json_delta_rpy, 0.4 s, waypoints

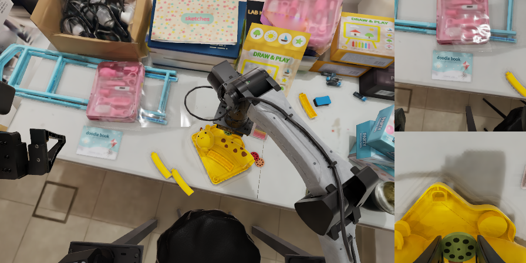R 390 -30 67, -2 0 -100, -31 -95 1, 29. L 271 357 313, 48 1 -88, 0 -100 -2, 98. Camera 198 62 659, 28 1 -96, 6 -100 1

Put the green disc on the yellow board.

{"right": {"position": {"x": 0.0, "y": 0.0, "z": -20.0}, "rotation": {"roll": 0.4, "pitch": -0.6, "yaw": 0.0}, "grip": 0.00}}
